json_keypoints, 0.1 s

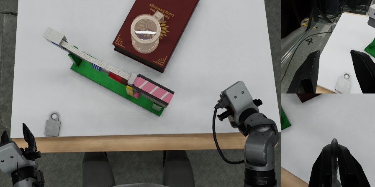R 263 -239 122, 62 30 -72, 50 -87 7, 8. L 186 279 208, 88 32 -35, 34 -94 -1, 42. Camera 125 -11 952, 18 -1 -98, -4 -100 0
{"right": {"points": [187.8, -274.4, 208.7, 255.8, -226.6, 121.1, 269.5, -250.6, 123.0]}, "left": {"points": [80.6, 239.8, 249.4, 196.6, 249.8, 207.3, 175.6, 307.6, 207.9]}}

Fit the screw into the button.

{"right": {"points": [207.9, -256.3, 205.6, 259.8, -220.0, 103.2, 270.4, -236.9, 104.5]}, "left": {"points": [80.7, 239.7, 249.4, 196.7, 249.9, 207.2, 175.5, 307.7, 207.8]}}
